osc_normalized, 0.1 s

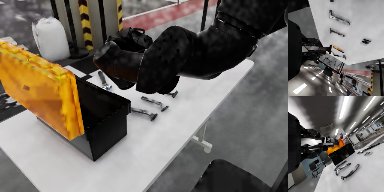R 314 -60 199, 39 91 12, -43 30 -85, 34. L 386 18 193, -2 -86 -52, 48 -46 74, 14. Camera -36 663 544, 51 -65 -57, -79 -62 0

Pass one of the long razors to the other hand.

[-0.001, 0.003, 0.002, 0.000, 0.000, 0.000, 0.36, 0.000, 0.000, 0.000, 0.000, 0.000, 0.000, 1.00]
